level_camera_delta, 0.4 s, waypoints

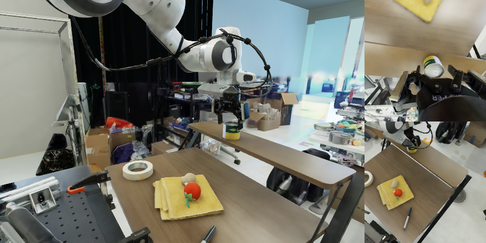R 182 217 755, 10 99 10, -65 -2 76, 88. Camera 391, 0 25 97, 100 0 0

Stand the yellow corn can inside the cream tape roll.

R506501505500500496500
